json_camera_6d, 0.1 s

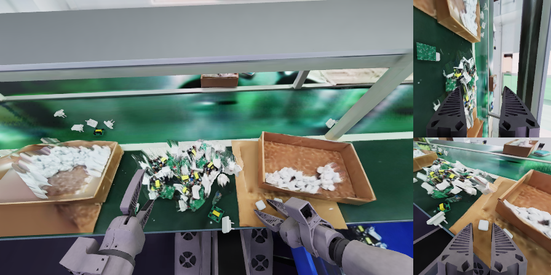R 208 256 572, -34 4 94, 84 -44 32, 55. L -181 152 470, 3 -52 85, -2 -85 -52, 119. Camera 646, -2 -60 -80
{"right": {"position": [0.208, 0.256, 0.572], "rotation": [-0.429, -0.896, -0.114, 0.838, -0.442, 0.320], "gripper": 0.055}, "left": {"position": [-0.181, 0.152, 0.470], "rotation": [-0.999, 0.005, 0.037, -0.023, -0.854, -0.520], "gripper": 0.119}}

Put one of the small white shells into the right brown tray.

{"right": {"position": [0.207, 0.253, 0.583], "rotation": [-0.429, -0.895, -0.124, 0.838, -0.446, 0.314], "gripper": 0.056}, "left": {"position": [-0.181, 0.152, 0.470], "rotation": [-0.999, 0.005, 0.037, -0.023, -0.854, -0.520], "gripper": 0.119}}
